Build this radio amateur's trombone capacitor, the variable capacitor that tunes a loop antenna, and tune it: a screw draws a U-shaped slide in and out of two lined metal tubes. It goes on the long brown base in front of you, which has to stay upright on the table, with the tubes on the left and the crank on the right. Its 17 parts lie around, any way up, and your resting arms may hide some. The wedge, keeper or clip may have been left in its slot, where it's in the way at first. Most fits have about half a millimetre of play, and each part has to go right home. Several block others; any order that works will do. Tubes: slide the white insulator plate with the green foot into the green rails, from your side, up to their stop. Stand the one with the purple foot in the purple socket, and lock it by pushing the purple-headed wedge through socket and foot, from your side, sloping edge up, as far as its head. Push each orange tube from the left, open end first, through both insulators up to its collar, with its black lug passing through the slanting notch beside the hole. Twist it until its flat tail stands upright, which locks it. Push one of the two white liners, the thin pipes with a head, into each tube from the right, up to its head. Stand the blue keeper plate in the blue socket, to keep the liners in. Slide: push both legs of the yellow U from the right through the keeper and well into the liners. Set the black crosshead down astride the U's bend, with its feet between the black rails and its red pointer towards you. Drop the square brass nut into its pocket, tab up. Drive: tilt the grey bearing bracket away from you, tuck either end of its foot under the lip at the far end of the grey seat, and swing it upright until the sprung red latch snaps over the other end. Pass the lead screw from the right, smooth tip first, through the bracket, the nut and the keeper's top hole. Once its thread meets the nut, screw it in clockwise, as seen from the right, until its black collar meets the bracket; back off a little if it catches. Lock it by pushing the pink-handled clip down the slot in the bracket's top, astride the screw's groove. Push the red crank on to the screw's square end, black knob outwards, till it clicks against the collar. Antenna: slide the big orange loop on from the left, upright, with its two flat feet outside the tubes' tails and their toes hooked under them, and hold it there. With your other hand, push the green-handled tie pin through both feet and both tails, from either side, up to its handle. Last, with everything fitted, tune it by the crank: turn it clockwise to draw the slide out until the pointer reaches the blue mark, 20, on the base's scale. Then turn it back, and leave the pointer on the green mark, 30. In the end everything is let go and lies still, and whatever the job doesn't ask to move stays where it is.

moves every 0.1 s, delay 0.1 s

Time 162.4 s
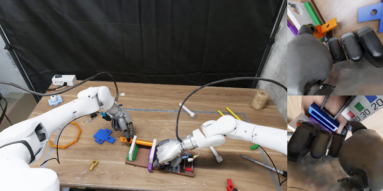C542 R524704358495598519597509479000e619610315 L486694389511569429511570570025e419613326

R502507497 L508500499
R502507497 L506500499
R502507497 L503501499502500500490
R502507497 L502501499505500499490
R502507497 L501501499511500498490
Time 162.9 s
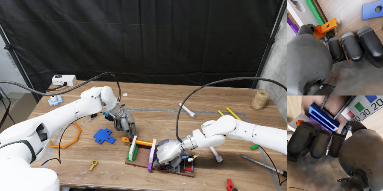C542 R524704358495598519597509479000e619610315 L488694388511571431511568572025e418614324

R502507497 L501501499515500497490
R502507496 L501501497517500497490
R502507496 L501501497517500497490
R503507496 L501501497517500497490
R502507496 L501501496517500497490
